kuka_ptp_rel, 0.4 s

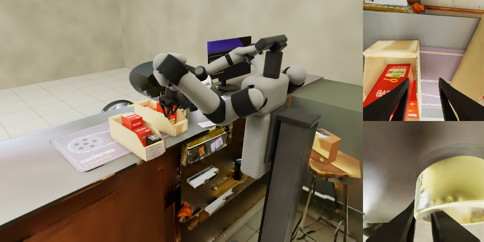R joints 46 164 71 -104 3 -14 -50, 545 -114 55, 41 -12 -90, 27 96 0, 19. L joints 32 142 71 -123 14 -38 -59, 412 117 127, 16 -1 -99, -2 100 -1, 43. Camera -430 939 615, 62 -67 -41, -73 -68 0

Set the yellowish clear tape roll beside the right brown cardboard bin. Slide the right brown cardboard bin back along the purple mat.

R: PTP_REL {A1 1.47, A2 1.12, A3 -0.11, A4 0.36, A5 -0.74, A6 1.12, A7 0.71}
R: GRIP(40.6)
L: PTP_REL {A1 -5.23, A2 -17.26, A3 -2.77, A4 -6.02, A5 -5.83, A6 -8.13, A7 -4.79}
L: GRIP(67.5)
